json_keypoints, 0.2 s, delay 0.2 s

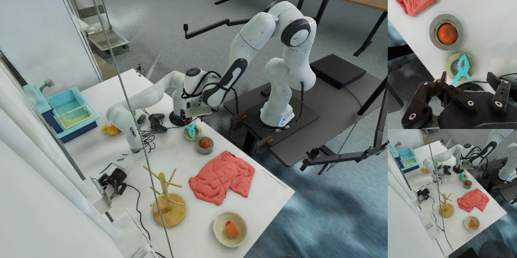R 473 -177 148, 0 0 -100, 93 -35 0, 88. Camera 912 525 1049, -35 -55 -76, -85 53 0
{"arm": {"points": [473.7, -177.0, 268.2, 422.8, -157.9, 148.4, 523.6, -196.2, 148.0]}}

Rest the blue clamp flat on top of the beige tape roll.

{"done": true}
